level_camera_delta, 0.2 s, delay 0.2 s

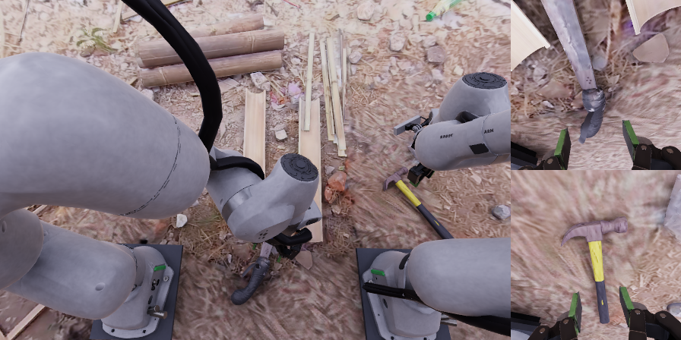R 470 747 284, 13 97 -22, 85 1 53, 50. L 19 745 80, -15 94 -31, 90 0 -43, 66. Camera 858, -2 92 39, 100 2 0

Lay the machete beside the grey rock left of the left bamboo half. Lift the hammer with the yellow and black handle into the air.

R502506499500500500501 L499511497500500500499
